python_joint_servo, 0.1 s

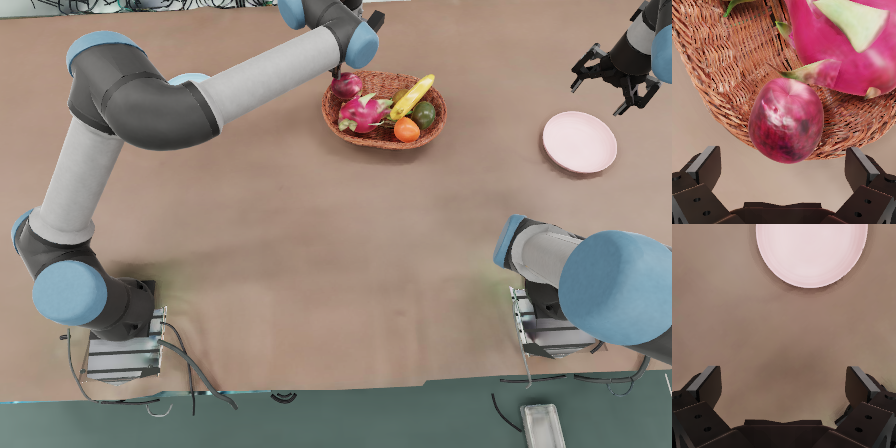R joints -205 -117 117 -90 -91 18, 328 -536 313, 0 -2 -100, -68 -73 1, 85. L joints -233 -41 49 -98 -90 70, 593 -39 157, 1 0 -100, -84 54 -1, 85. Camera -181 8 985, 36 0 -93, -4 -100 -1
right.servo_j([-3.572, -2.038, 2.037, -1.574, -1.588, 0.320])
right.gripper.move(0.085)
left.servo_j([-4.070, -0.716, 0.854, -1.715, -1.570, 1.219])
left.gripper.move(0.085)

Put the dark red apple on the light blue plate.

left.servo_j([-4.072, -0.705, 0.908, -1.774, -1.576, 1.217])
